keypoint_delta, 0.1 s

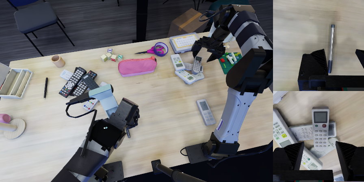R 363 566 462, 0 100 6, 94 3 -35, 71. L -59 587 130, 2 92 40, 94 -16 31, 74. Camera 661, 0 91 41, 100 0 0

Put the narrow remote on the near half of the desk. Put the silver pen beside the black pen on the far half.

R499501500494500500503500497 L500500500505500500496501497
